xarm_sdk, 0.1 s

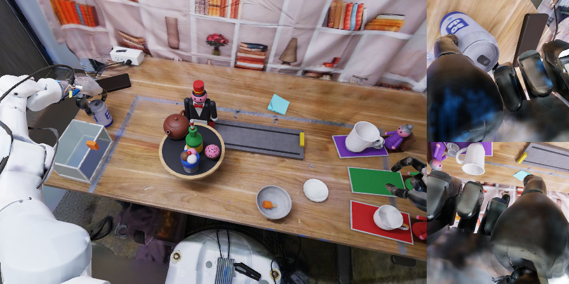R 391 -372 270, 43 64 -63, -90 35 -26, 35, tips 42 -145 239, 43 -189 238, 36 -145 142, 59 -145 137, 72 -151 118. L 618 586 102, 3 26 -97, 100 -10 0, 59, tips -50 140 227, -50 212 224, -21 160 127, 2 159 126, 18 171 111. Camera 30 28 884, 54 9 -84, 16 -99 0
right.set_servo_cartesian([390.6, -371.7, 270.2, -157.5, 46.8, -94.3])
right.set_gripper_position(316)
right.move_thumb(42.3, -144.8, 239.1)
right.move_index(43.4, -189.1, 238.5)
right.move_middle(35.8, -145.3, 142.1)
right.move_ring(59.4, -144.6, 136.7)
right.move_little(71.9, -150.8, 118.3)
left.set_servo_cartesian([617.6, 586.0, 101.7, 179.8, -15.0, 84.3])
left.set_gripper_position(529)
left.move_thumb(-49.8, 140.0, 226.8)
left.move_index(-49.8, 212.3, 224.0)
left.move_middle(-20.8, 159.7, 126.7)
left.move_ring(1.9, 159.5, 126.4)
left.move_little(18.0, 171.4, 111.2)

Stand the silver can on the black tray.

right.set_servo_cartesian([390.7, -371.6, 270.0, -157.6, 46.8, -94.5])
right.set_gripper_position(322)
right.move_thumb(42.4, -145.3, 239.0)
right.move_index(43.6, -188.6, 238.3)
left.set_servo_cartesian([618.1, 586.3, 103.9, 179.6, -15.0, 84.4])
left.set_gripper_position(138)
